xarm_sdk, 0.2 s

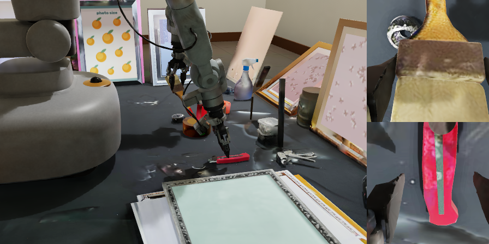R 524 -175 40, 27 -1 -96, 3 100 0, 53. L 422 172 179, -6 4 -100, -76 -65 2, 67. Camera 158 -1218 600, 19 91 -38, 98 -20 0
right.set_servo_cartesian([523.5, -175.3, 39.8, -179.8, 15.4, 178.2])
right.set_gripper_position(490)
left.set_servo_cartesian([422.4, 171.7, 179.5, 178.9, 3.7, -49.6])
left.set_gripper_position(613)

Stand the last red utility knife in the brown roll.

right.set_servo_cartesian([525.7, -174.8, 38.8, -179.9, 15.6, 178.1])
right.set_gripper_position(498)
left.set_servo_cartesian([422.5, 171.7, 179.5, 178.9, 3.7, -49.7])
left.set_gripper_position(237)
